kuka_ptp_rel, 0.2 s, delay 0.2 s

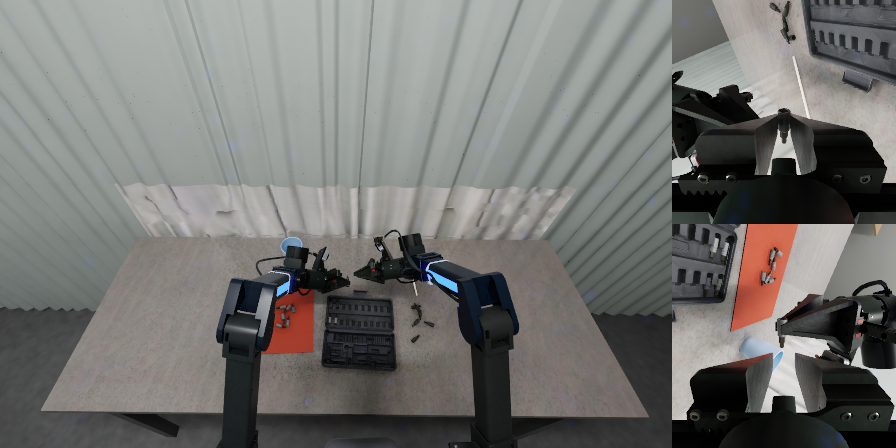R joints 11 128 87 -14 -55 17, 464 -21 201, 15 87 -46, -29 48 82, 21. L joints -11 127 80 -6 54 -19, 449 18 177, 16 -86 -48, 28 51 -82, 11. Camera -56 67 1016, 67 -2 -74, -3 -100 0

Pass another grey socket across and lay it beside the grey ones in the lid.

R: PTP_REL {A1 0.02, A2 0.02, A3 0.04, A4 0.05, A5 0.04, A6 0.04}
R: GRIP(21.8)
L: PTP_REL {A1 -0.04, A2 -0.08, A3 -0.05, A4 0.14, A5 -0.03, A6 -0.08}
L: GRIP(0.0)
